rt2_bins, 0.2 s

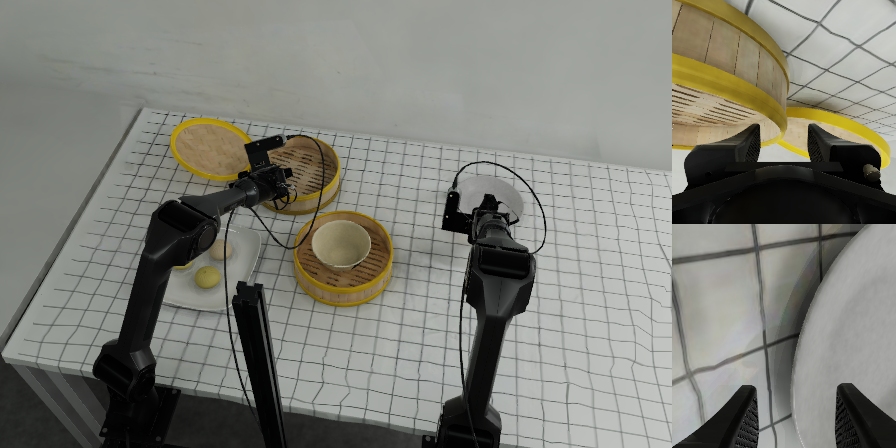R 524 -316 48, 63 -4 -78, 78 -3 63, 30. L 551 214 81, 63 39 -67, -52 85 0, 40. Camera -411 -153 1137, 63 11 -77, 18 -98 0

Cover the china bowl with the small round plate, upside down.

0 132 124 127 128 123 127 179 128 128 128 128 128 128 154
